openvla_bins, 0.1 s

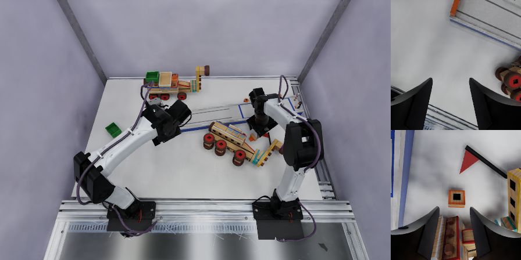R 291 9 1035, 28 37 89, 50 73 -46, 49. L -124 24 876, -26 0 97, 86 -45 23, 60. Camera 960, -2 -51 -86

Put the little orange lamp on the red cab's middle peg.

128 130 131 129 128 128 152 128 128 128 128 128 128 182
